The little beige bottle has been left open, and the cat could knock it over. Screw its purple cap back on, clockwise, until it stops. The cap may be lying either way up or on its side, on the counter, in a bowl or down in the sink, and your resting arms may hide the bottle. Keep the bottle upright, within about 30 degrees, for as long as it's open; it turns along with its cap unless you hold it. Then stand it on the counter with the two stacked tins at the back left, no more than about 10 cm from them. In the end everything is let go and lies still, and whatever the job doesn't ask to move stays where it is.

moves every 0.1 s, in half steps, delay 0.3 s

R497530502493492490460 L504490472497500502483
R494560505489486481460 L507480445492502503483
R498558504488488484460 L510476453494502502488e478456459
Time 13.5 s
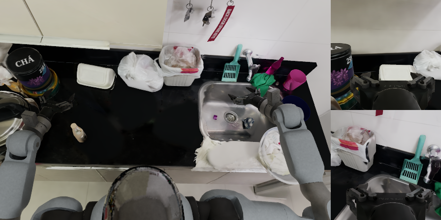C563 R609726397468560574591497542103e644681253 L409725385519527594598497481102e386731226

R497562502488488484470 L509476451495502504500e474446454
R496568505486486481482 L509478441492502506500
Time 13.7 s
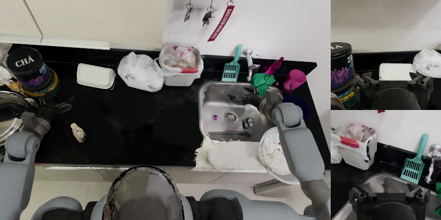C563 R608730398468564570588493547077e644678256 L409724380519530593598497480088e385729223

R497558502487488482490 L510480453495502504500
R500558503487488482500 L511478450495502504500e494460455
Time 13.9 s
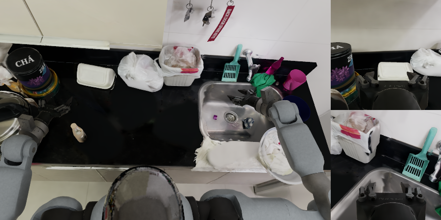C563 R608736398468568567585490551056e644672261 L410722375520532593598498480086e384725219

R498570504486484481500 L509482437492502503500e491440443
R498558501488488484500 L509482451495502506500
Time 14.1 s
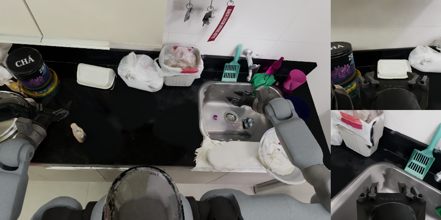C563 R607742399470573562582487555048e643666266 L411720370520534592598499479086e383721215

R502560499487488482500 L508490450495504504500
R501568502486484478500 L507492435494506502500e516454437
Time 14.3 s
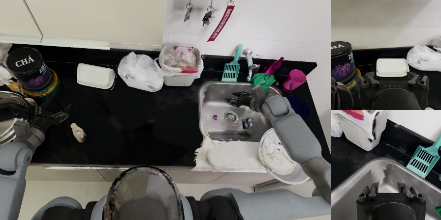C563 R606748400471577557578484561047e642662272 L411718364520537591598499479086e383717210

R500556500488486484500 L504494448494504502500e509448444
R503558498488488484500 L505498449497506502500
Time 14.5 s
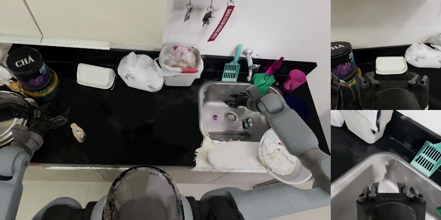C563 R606755400475582552573481566047e639657280 L412717357521540589597500477086e384712203

R507570500486486478500 L504502438497510502500
R503558500490488483500 L498502450497506502500e525448445
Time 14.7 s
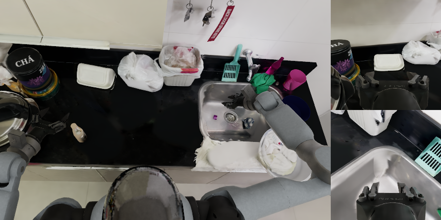C563 R605759400476584548570481569047e637655284 L413717353522541588597500476086e385709199

R506556501488488484500 L499506451497506502500e522432445
R509568499485484479500e457496573 L503516439497512502500
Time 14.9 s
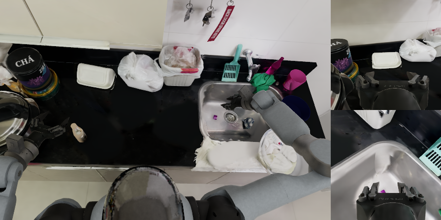C563 R605767400481589542564479574047e634654292 L413717346525542587596500472086e388704192

R503556500490486483500 L498514450497508502500
R504556499490488483500 L497528458496508501500e520440466
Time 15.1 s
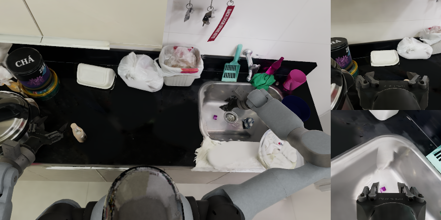C563 R606771400483590539561478576047e631653297 L414717342527543586595500470086e391700188

R507568500488486479500 L504542455496514501500e514428468
R503556500488486484500 L496542464494508502500
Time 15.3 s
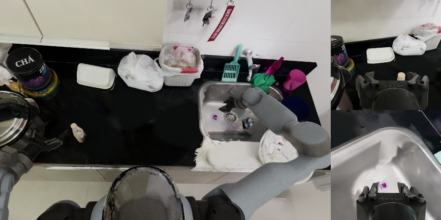C563 R606777400487593535555478581047e628653303 L414719337530544584594500466086e394695183

R504554499488488484500 L498544477496508501500
R508554501489488481500 L505550484497510502500
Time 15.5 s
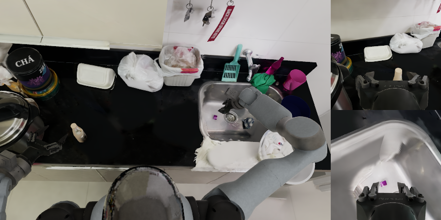C563 R606783400492595530549477584047e624654308 L415723332535545582592501461086e396690180

R502556499490486483500 L502552486496508501500
R504534499493492490500 L503530490497506500500
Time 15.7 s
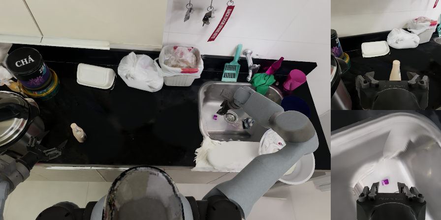C563 R607788400496596527545478587047e619656314 L415726330537546581591501458086e396687179

R504526499494494492500 L501526494497504500500
R505526504496494491500 L502526496498506501500
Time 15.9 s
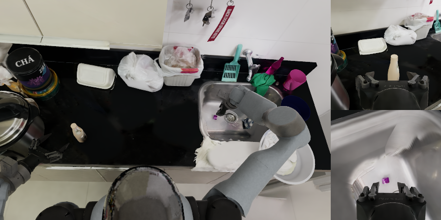C563 R606794400500597523539479590047e616658318 L416732328539548579590501455086e396686179

R502528499494494492500 L502526496
R503524498495496494500 L500522497498504501500
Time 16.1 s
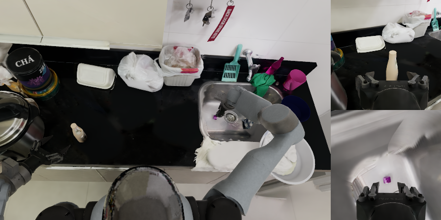C563 R607796400502598521537480591047e613660321 L416734328540548578589500454086e395685180

R504518499498496494500 L502518496
R504516499496496495500 L500516497
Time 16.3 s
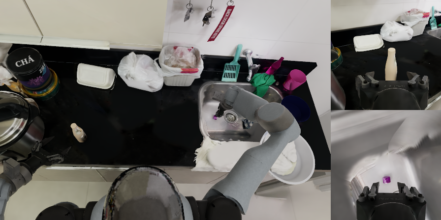C563 R607800400505598519534481592047e611661323 L416737327542549577588501452086e394685181

R503516500495496494500 L500516497497502500500
R502516503498496494500 L500516497
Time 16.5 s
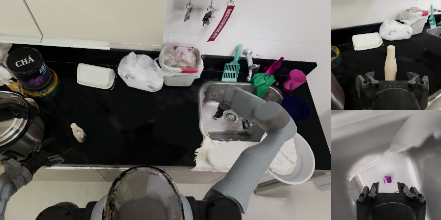C563 R607801400506598519533480592047e610662324 L417738327542549576587501451086e393685181

R500516500496496495500 L500516497498504501500
R503510498 L499510498
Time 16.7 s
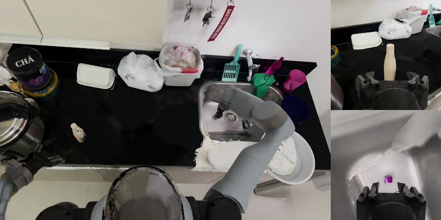C563 R607802400507598517531481593047e608663325 L417739327543549576587500451086e393685181

L497504500
hold
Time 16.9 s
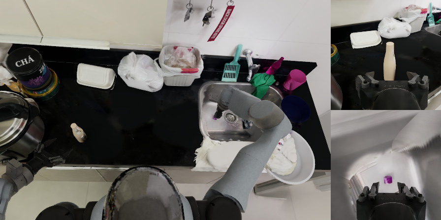C563 R607804400509598516530482594047e607664326 L417741327543550575586500450086e392685182

hold
hold
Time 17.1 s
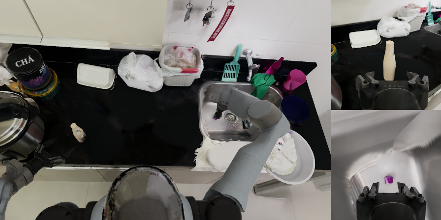C563 R607804400509598516530482594047e607665327 L417741327544550575586500449086e392685182

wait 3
R508520504497496502500 L514514522
R515540507492490503500 L527528544
R516532505493494500500 L526522536
R513530508497496500500 L521522532
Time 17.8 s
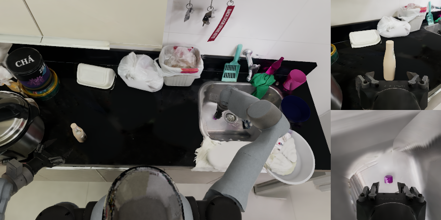C563 R607806400508599515528483595047e606667328 L418742328543550575586501449086e390685184

R510532510498496501500 L520524538
R510536503496496501500 L521524536
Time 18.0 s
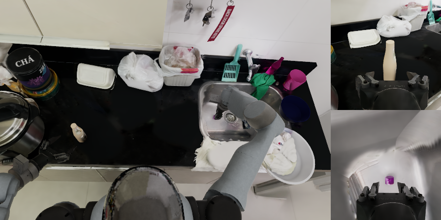C563 R609810400507599512525487596047e604670329 L421745332544550574586500449086e386687188

R506518505 L512514521
R503514508 L509510516
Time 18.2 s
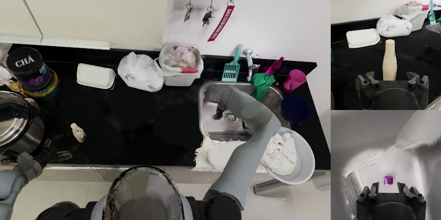C563 R610813400506599511524488596047e603674330 L423747336544550575586501449086e383688192

R499516506 L508510519
R498518501e483514510 L510512520
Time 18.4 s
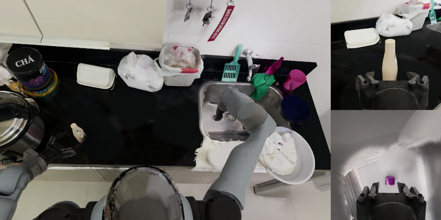C563 R611815401506599510523489597047e601677331 L424749339544550574586501449086e380689195

R498514504e483508510 L507510517
R505510504 L507506513
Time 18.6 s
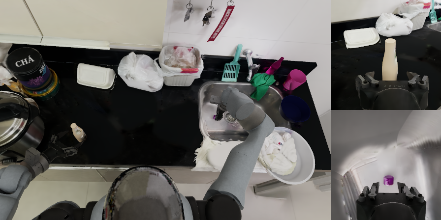C563 R610817401506599510523489597047e600679331 L426751341544550574586501449086e378690198

R504510502 L507506513
R501510502 L507506513
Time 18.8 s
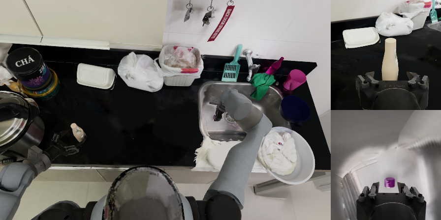C563 R610819401506599510523489597047e599680332 L426752342544551574586501449086e377690200

R500510503 L507506513
R498508501 L504502509
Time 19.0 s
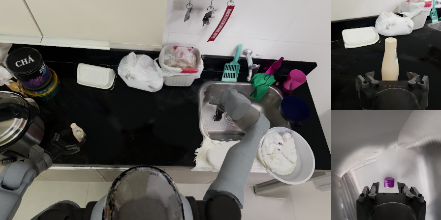C563 R611820401506599510523489597047e598681332 L427753343544551574586501449086e376690201

R497504502 L502500506
R497500502 L500498503
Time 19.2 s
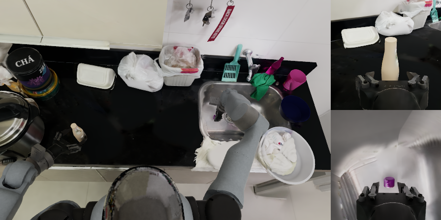C563 R611821402507599510523489597047e598681332 L428753344544551574586501449086e375690202

R497500502
hold
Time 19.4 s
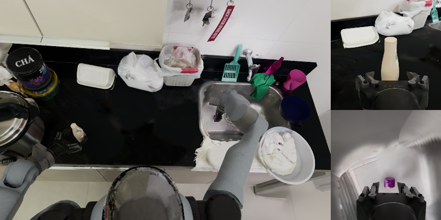C563 R611821401507599510523489597047e598682332 L428753344544551574586501449086e375690203

hold
hold
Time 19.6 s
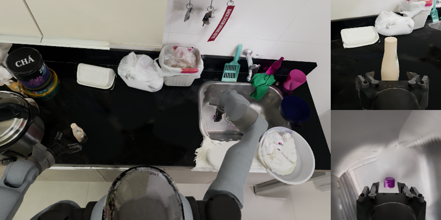C563 R611821402506599510523488597047e598682332 L428753345544550574586500449086e375690203

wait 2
R500500500500500500460 L498500501502500499460
R500500500500500500460 L498500501500500500460
R500500500500500500463 L500502500500500500460
R500500500500500500473 L502500499500500500460
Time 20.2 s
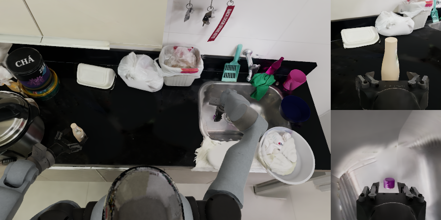C563 R611821402506599510523488597033e598682332 L428753345544550575586501449066e375691203

R500500500500500500473 L503500500500500500460
R500500500500500500473 L502500499500500500460
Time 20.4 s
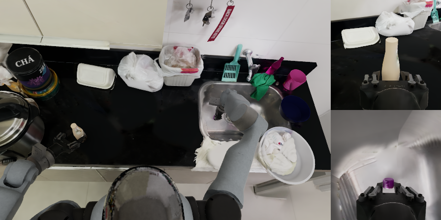C563 R611821402506599510523488597028e598682332 L427753345544550575586500449045e375691203

L502500499500500500460
L502500499500500500460
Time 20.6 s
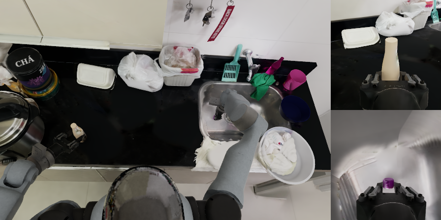C563 R611821402506599510523488597028e598682332 L428753345544550575586501449044e375691203

hold
hold
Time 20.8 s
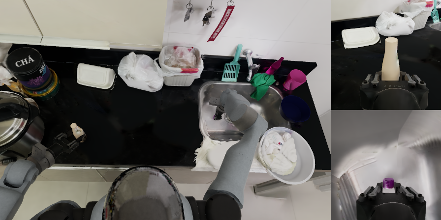C563 R610821401505599510522489597028e598681332 L428753345544550574586500449044e375691203

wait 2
R496470495497498507490 L515488504500506500490
R493440490498494514490 L531474509500512500490
R500420493500494517490 L539462513502514499490
R501450492500498510490 L526476508502508499490
R500454490499498508490 L529486509500512500490
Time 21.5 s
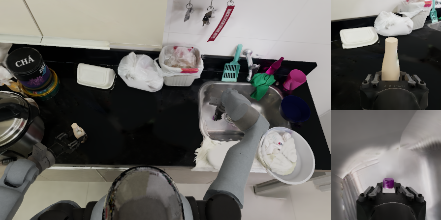C563 R609816401501600509521491597028e600678331 L431751345546550573584500446044e374690205

R494442485498494514490 L538490512500518500490
R500422490499494516490 L542490514500520500490
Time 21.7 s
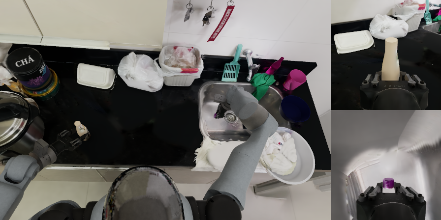C563 R609809400495599509520492598028e604672329 L435748346550550571582500442044e372690208

R503450493500496510490 L524496510500510500490
R497452492500496510490 L526498508500512500490
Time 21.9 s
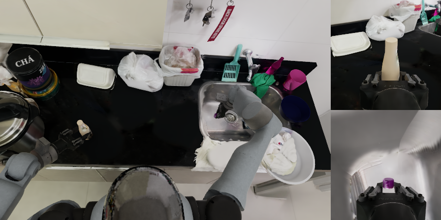C563 R608804399491599508519494598028e606669328 L438747347554550568578500438044e370689211

R494440485498494514490 L537498510500516500490
R497424490499494516490 L541496515501520502490
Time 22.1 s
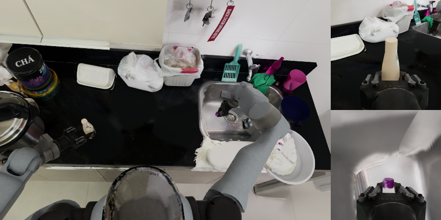C563 R608797398486599508517495598028e609665325 L442747348557550565575500434044e367688216

R501452494500498510490 L524500510500512500490
R498452494500498510490 L523500511500512500490
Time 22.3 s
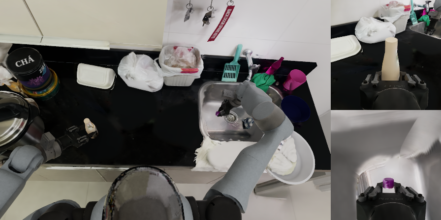C563 R607793396482598506515496599028e611663324 L445747348560550562572500430044e366686220

R491438487499494516490 L534500510500516500490
R493422493500494517490 L541498515502520499490
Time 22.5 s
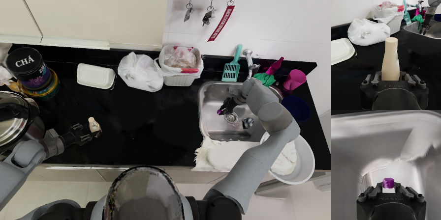C563 R607786395477597505514498599028e613660321 L449747349564550558567500426044e363684227

R495452496500498510490 L523500508500512500490
R489454495501498512490 L520502510500512500490
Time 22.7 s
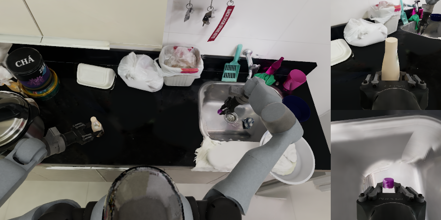C563 R606782394473596504512499599028e615658319 L452747350567550555563501423044e362682231

R478442486499494516490 L534500510500516500490
R475428489498494518490 L541500515501518502490
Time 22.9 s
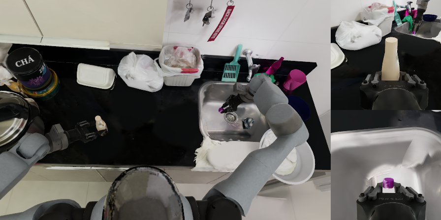C563 R606776394469595504511500599028e616656317 L455747351570550552559500419044e361679237

R481454494501496512490 L523500511500512500490
R478462494500496510490 L520504510500512500490
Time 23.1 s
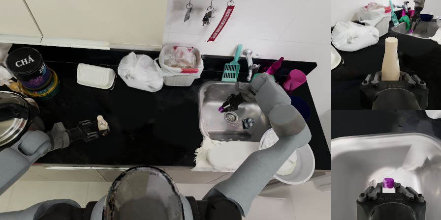C563 R603769391462592502508502600028e618654315 L460747352573550546553500415044e360675246

R461454484498494514490 L530506511500516500490
R451442486500494517490 L538506512500520500490
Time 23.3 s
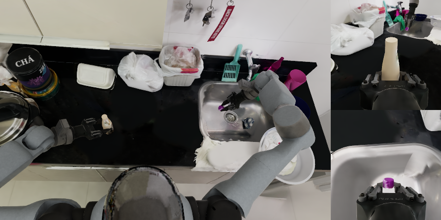C563 R601765391459591502507501600028e619654314 L462746353575550544550501413044e360672250

R469462491501496512490 L521506509498512501490
R469464488499496513490 L520510510498510501490
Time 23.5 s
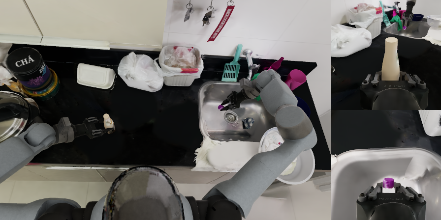C563 R598761389455589500505503600028e620652313 L465747353578549539545501411044e360669257

R457456482497496517490 L530512511500516500490
R448446483500494517490 L535516514501520502490e528468586
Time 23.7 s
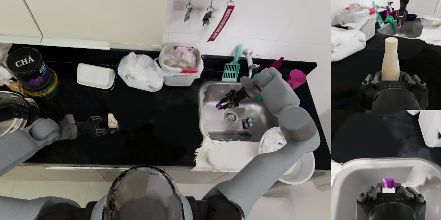C563 R593756388450586499503503600028e621651311 L468748354580550534539500408044e361665265

R466464490500496510490e498482494 L519510513501510502490e520478555
R466464490498496511490e496482498 L502510506
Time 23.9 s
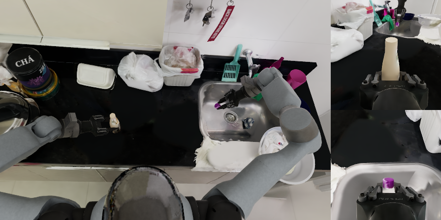C563 R590752387446584497502504600028e621650310 L471749354581550530535500406044e363663270

R460458482497494512490 L497510502
R450448482499492516490 L500512503
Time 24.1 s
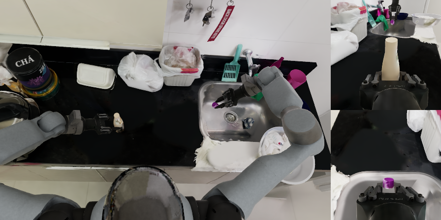C563 R586748386442581497500504600028e622649309 L474750355582550526530501405044e365661276

R465464489500496510490 L500510503
R463472487498496511490 L500506503
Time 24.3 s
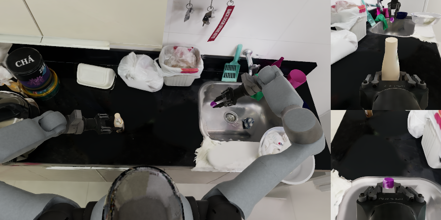C563 R581743384437578494497505600028e621647308 L474751355582550527531500405044e365661277

R448468483499494516490 L500506503
R437462481498492518490 L500506503
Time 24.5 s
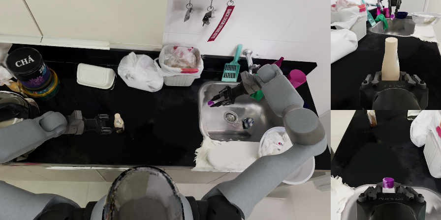C563 R578740383435576493496505600028e622647308 L474752355582550527531500405044e365661278

R461474487498496511490 L500504503
R457482489498496511490
